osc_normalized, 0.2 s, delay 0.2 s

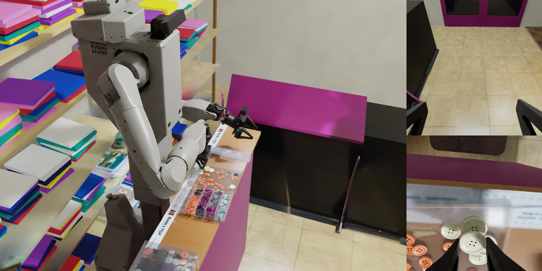R 258 40 33, 2 1 -100, -7 100 0, 27. L 451 240 143, 93 -1 -36, 0 -100 1, 89. Camera 808 -1447 1294, -28 77 -56, 94 34 0

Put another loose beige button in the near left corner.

[-0.002, -0.009, 0.000, 0.005, -0.013, 0.004, 0.10, 0.000, 0.000, 0.000, 0.000, 0.000, 0.000, -0.99]
